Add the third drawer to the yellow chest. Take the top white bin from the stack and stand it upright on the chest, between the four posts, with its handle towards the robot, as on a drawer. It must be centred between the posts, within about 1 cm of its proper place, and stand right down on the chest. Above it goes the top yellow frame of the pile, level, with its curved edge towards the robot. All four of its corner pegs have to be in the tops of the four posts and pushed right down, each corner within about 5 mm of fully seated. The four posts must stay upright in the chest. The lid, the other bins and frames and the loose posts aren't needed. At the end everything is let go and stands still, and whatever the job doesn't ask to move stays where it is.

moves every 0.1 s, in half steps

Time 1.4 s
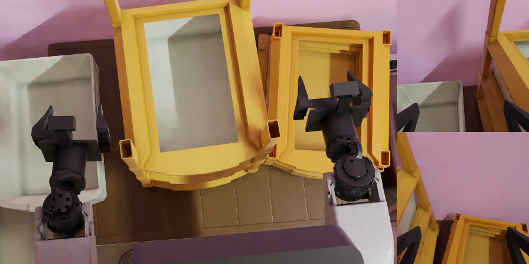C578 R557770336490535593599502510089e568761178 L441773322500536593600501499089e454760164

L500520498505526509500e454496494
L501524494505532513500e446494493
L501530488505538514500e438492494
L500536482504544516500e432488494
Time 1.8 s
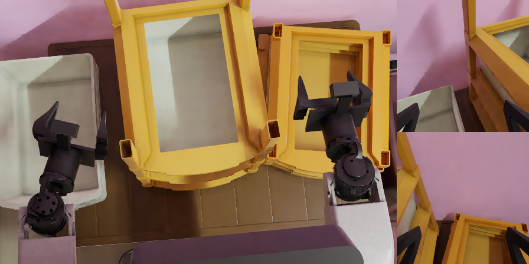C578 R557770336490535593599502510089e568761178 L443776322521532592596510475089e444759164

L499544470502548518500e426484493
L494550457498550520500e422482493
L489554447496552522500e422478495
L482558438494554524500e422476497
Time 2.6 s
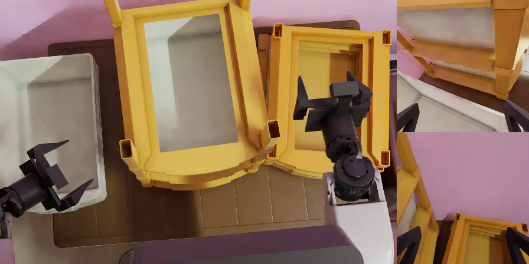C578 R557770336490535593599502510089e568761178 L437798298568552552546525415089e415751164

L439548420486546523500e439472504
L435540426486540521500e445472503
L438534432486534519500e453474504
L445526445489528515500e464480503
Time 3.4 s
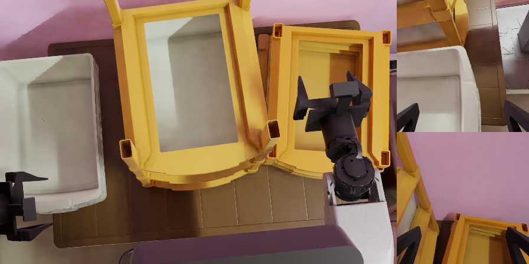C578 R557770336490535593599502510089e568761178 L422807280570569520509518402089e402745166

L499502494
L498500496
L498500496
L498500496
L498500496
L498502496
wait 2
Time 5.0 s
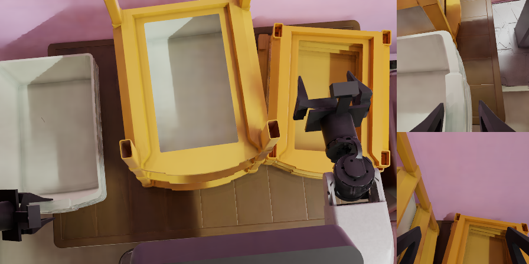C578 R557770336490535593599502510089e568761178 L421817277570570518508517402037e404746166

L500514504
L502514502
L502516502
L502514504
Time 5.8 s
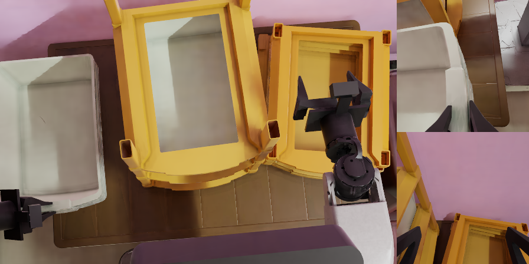C578 R557770336490535593599502510089e568761178 L421820278570569519508518402018e405747168

L502502498498500500484
L502502498500500500484
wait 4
L502472500
L502446500
L500418504
L501408508508500499490
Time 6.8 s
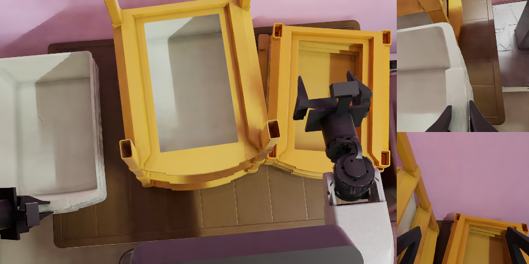C578 R557770336490535593599502510089e568761178 L421811278569570518508517402018e404745165

L499400510510500499490
L503396508510500499490
L505394507508502499490
L505394507508502499490
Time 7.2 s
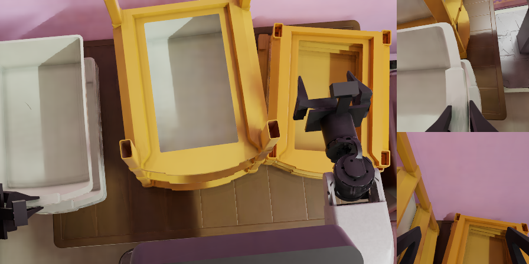C578 R557770336490535593599502510089e568761178 L421792279569569522508522403018e401741161

L503434506506502499490
L504472504
L506496501
L502496502
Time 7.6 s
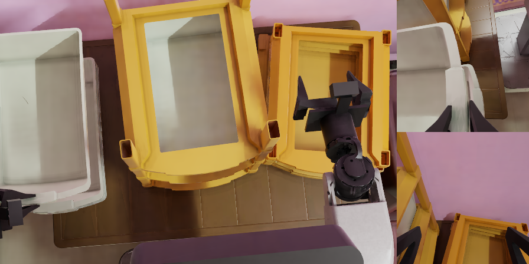C578 R557770336490535593599502510089e568761178 L421786279569569522507523403018e399739160

L502494504
L502494504
L502494504
L502494504
L502494504
L502496504
L500496502
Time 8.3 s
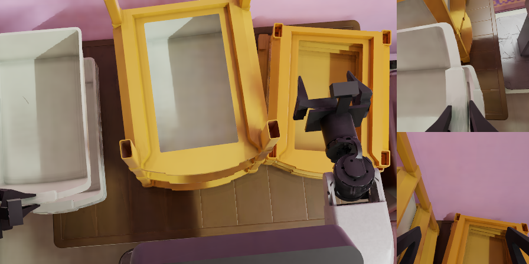C578 R557770336490535593599502510089e568761178 L421786279569569522508524403018e399739160

hold
L499454514512498501490
L497408528524498502490
L497380536530498503490
L501386530528500503490
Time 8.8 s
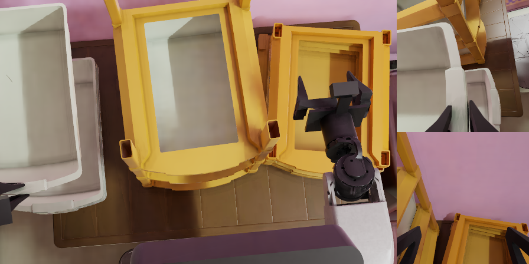C578 R557770336490535593599502510089e568761178 L419770284567566533509537407018e399738159

L505392529526500500490e518518506
L509392529528500501490e521524512
L529400529526498500490
L544402526526498502490
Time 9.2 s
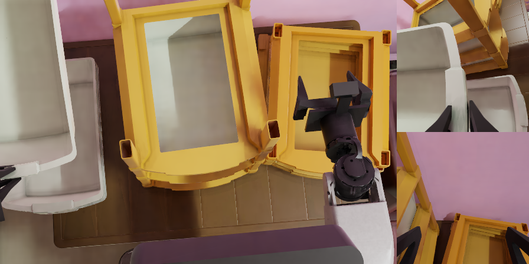C578 R557770336490535593599502510089e568761178 L421752288567561543509551414018e402741160

L564414520522498502490
L577420519520498502490
L579440513516498501490
L573452511512498501490
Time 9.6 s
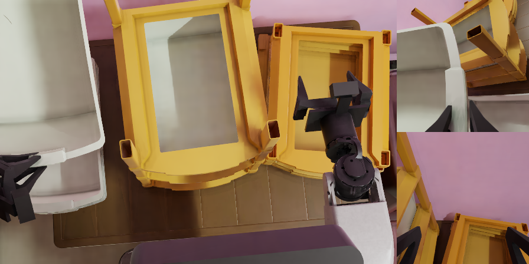C578 R557770336490535593599502510089e568761178 L437736291566555551509562422018e405744162

L565458510510498503490
L537474508508500503490
L541474508506500501490
L553478511504498500490
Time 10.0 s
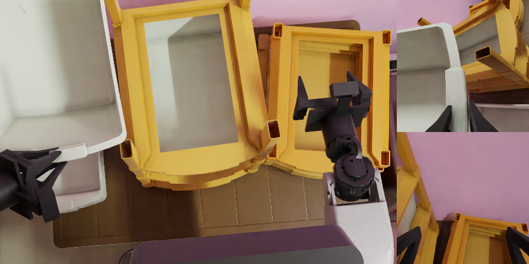C578 R557770336490535593599502510089e568761178 L446732293564554554510564424018e406746165

L573472511
L575468509508500501490
L569474511e505522537
L569480511
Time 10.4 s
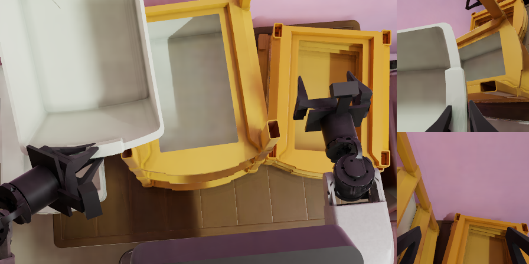C578 R557770336490535593599502510089e568761178 L459729294564553555510565425018e407749169

L543484508
L543482510502500500490
L553486511
L573482509
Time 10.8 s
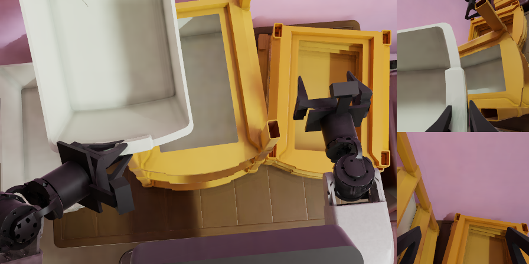C578 R557770336490535593599502510089e568761178 L473727294565554553511563423018e407753177

L545480508
L541482512504498502490
L553488513
L573484509500500500490
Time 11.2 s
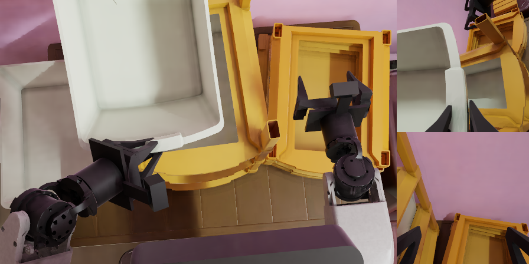C578 R557770336490535593599502510089e568761178 L485726295565555553510562422018e409756186

L569490513498500500490
L565502518494498499490
L547504516494498499490
L535522515486498499490
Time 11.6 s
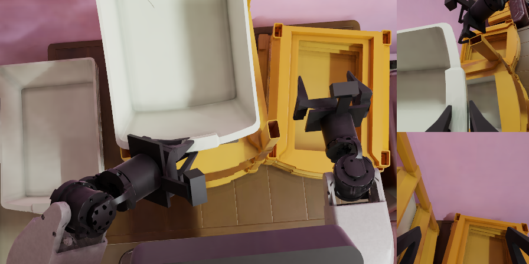C578 R557770336490535593599502510089e568761178 L497727296566558549510557419018e413760197

L529540513478498498490
L521534510484498499490
L509532507484498499490
L504532504482498498490
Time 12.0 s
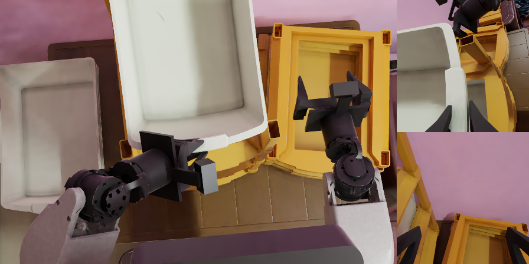C578 R557770336490535593599502510089e568761178 L500735296566563541511545412018e416762200

L506538503478498498490
L504526504486498499490e526510498
L504516502490500497490e528510497
L504516502490500497490
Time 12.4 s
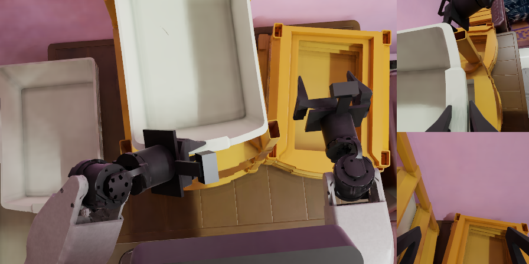C578 R557770336490535593599502510089e568761178 L501740297567566534512536407018e419764200

L500522502490498499490
L500520500490498499490
L500516498492500499490
L502516498490500499490
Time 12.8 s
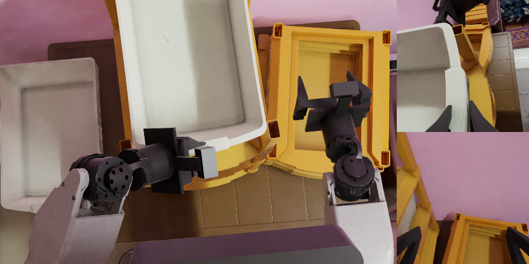C578 R557770336490535593599502510089e568761178 L501743297568567530512530405018e420764200

L500516500490498499490
L500512500492498499490
L502506500
hold
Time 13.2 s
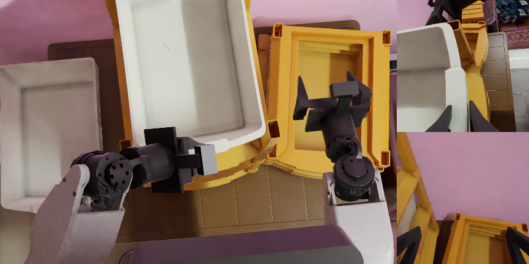C578 R557770336490535593599502510089e568761178 L501745296568569527513525404018e420764200

hold
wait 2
L500512502498502500490
L500524502494502499490
L500530500494502499490
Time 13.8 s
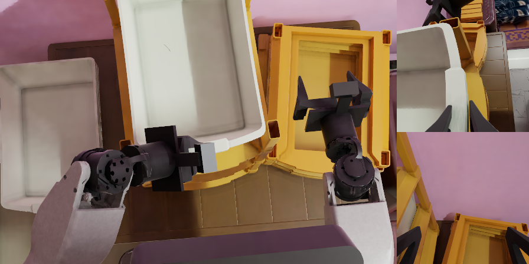C578 R557770336490535593599502510089e568761178 L501748297568569525512523403018e421764200

L498526500
L500518498498502498490
L500510500
L500510502
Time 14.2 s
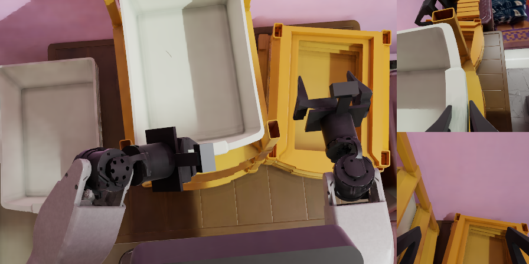C578 R557770336490535593599502510089e568761178 L501752296569569523512521403018e421764198

L500512502
L500514502
L500516500
L500510498
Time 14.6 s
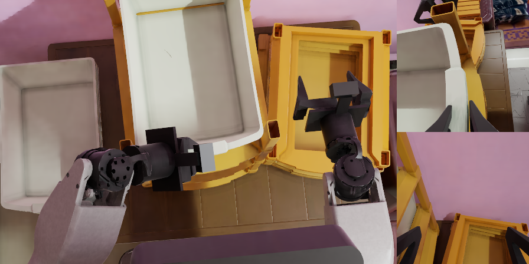C578 R557770336490535593599502510089e568761178 L501754297569569524512522403018e422764197

hold
hold
hold
hold
L500502500500500500529
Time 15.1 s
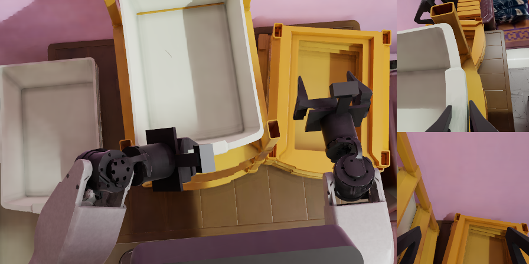C578 R557770336490535593599502510089e568761178 L501754297569569524512522403019e422764196

L500502500500500500529
L500502498498500500525
L500500498498500500505
hold
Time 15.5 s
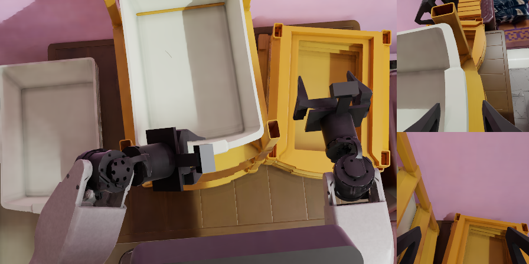C578 R557770336490535593599502510089e568761178 L501754297569568524512522403044e422764196

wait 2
L484480495
L471458491
L465444491
L465446487
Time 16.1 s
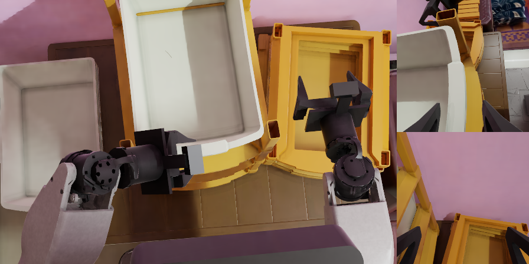C578 R557770336490535593599502510089e568761178 L496747295569568523512521403044e419763197

L479468492
L492486499e477492510
Le485494507
hold
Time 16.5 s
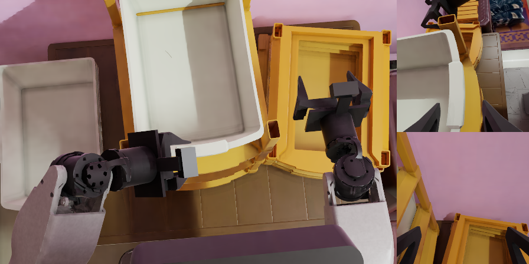C578 R557770336490535593599502510089e568761178 L495743294570568523512521403044e416762197

L496502502
L496500502
L498500502
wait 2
R507514491498490498500 L470492495503494494500
R514528483498480498500 L443482489507486487500
R526538478498474496500 L430482479508482483500
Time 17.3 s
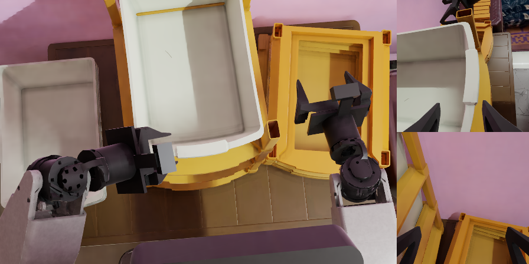C578 R557772335481534592598502519089e573761177 L486740295570564531519525405044e416761192

R526534482497484494500 L467496467499492486500
R516530483496484496500 L462490474501490486500e519486423
R512530481496478498500 L448484479505488484500e528484420
R518536478496474496500 L432478480508482483500
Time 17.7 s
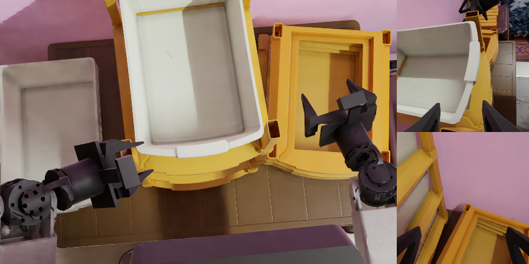C578 R560778332469537588594500533089e584758175 L475736292573555540530527408044e420759177

R527528487499486494500 L466496477501490486500
R520530482496484496500 L468498479503490484506
R510534477496476498500 L450492481506486482506
R520536476498474496500 L433494484508482483500
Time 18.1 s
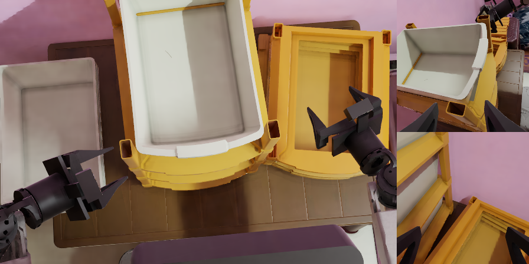C578 R563784328458539582589499546089e595755175 L465734289575545549541527413049e429757165

R536546477497474494500 L444514475504484480500
R529548473495470493500 L440524478506482476500
R522540476496474496500 L445530485504482480500
R524536480496476496500 L453540486504484480507
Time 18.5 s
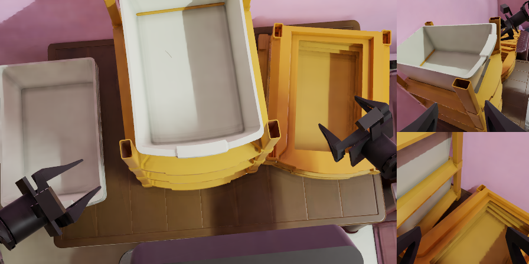C578 R568792323445542572579497562089e608750177 L454737285574532558553525419050e442754155

R522536478496474496500 L453546486506484480507
R522538478496476496500 L449552487506482480505
R522536482499476494500 L453558486504482480505
R518538480496474496500 L453556488506482480505
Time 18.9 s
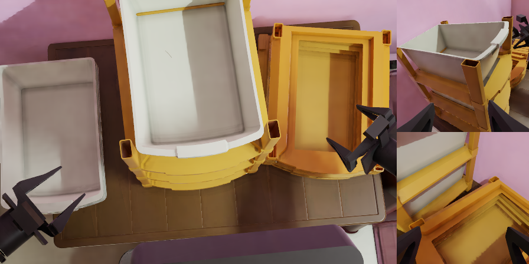C578 R571799318434545560566497575089e617747181 L445746284571520568564521426057e453752151

R516538479496474496500 L451556487506482480500
R520544482497470494500 L471538491503488488500
R516548481499464494500 L490516495500494496500
R516554479497460494500
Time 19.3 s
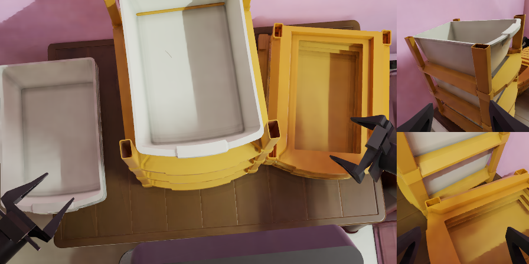C578 R572807313424548545550498586089e624745187 L439752282567513573571517432059e459752150

R520554482497462492500
R519548486497464492500 Le487494493
R517540490499470494500 Le487494491
R514530495500476496500
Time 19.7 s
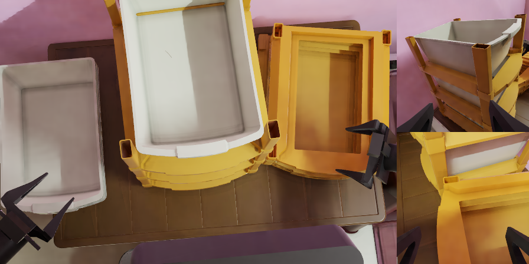C578 R575818308417552522525499597089e630744198 L439752282567514573571518432059e458751149

R510516499500488496500
R506514499498490496500
R505514494498488498500
R505518490498486498500
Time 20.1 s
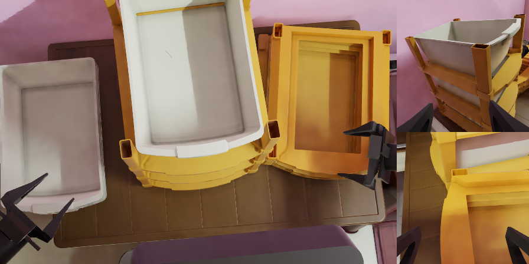C578 R576821306417553514517500599089e631744202 L439752282567514573571518432059e458751149

R508514499500490498500
R506512499500490498500
R506514497500490498500
R505514494500488498500
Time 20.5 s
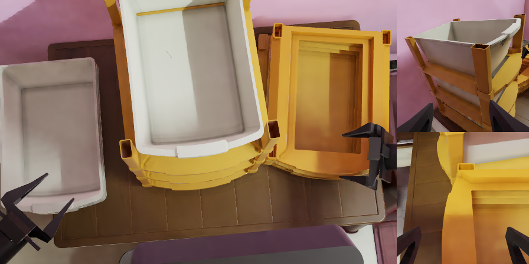C578 R576824305416554509510500599089e631745205 L439752282567513573571518432059e458751149

R506508499500492498500
R504502502
R504500502
hold
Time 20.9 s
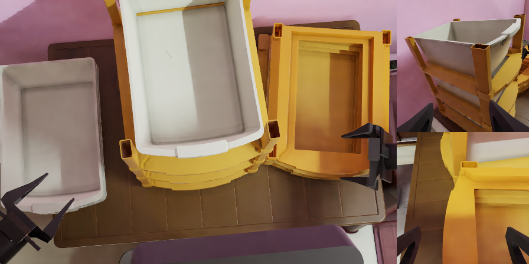C578 R577825305416554507508500600089e631745206 L439752282567513573571518432059e458751149

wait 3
R490522499500500500489
R480540498500500500489
R478538498498502500495
R474532498498502502494
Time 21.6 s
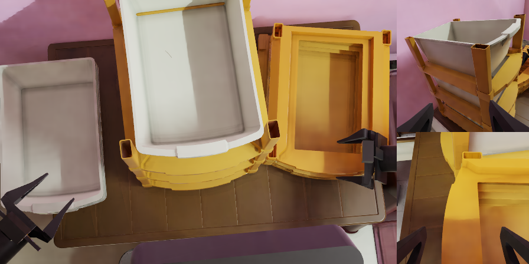C578 R575831304417555505507501600077e628747208 L439752282567513573571518432059e458751149

R482528502500502502494
R487526507
R488520503
R488518499500500500494
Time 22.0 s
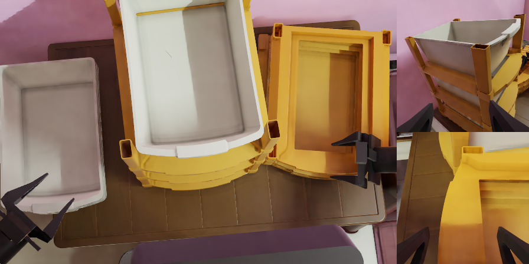C578 R573836305417555506508501600070e626749209 L439752282567513573571518432059e458751149

R490516501500500500494
R492516501
R494516503
R492516501
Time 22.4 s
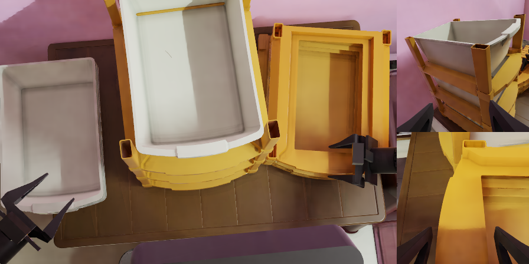C578 R572839305417555506507501600065e624751210 L439752282567513573571518432059e458751149

R492512499
R494504501500502502460
R496502502500502502460
R496500502502500500460
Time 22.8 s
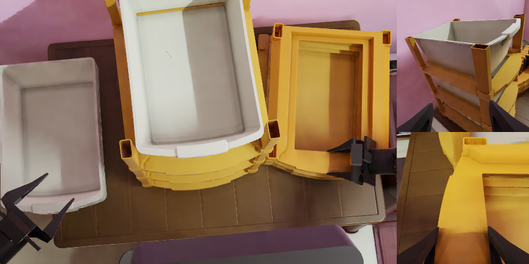C578 R572840304417555506508501600049e623751210 L439752282567513573571518432059e458751149

R496500502502500500460
R496500502500500500460
R498500502500502500460
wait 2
R496502502
hold
R500476502
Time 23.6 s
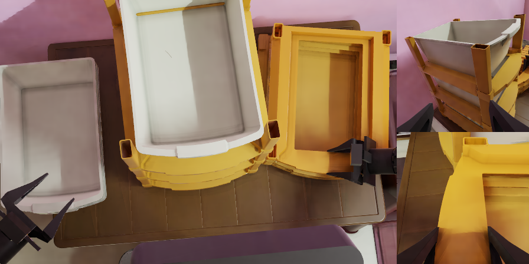C578 R572840305417555506508501600049e624751210 L439752282567513573571518432059e458751149

R502454500
R502432502
R510430503
R508456501
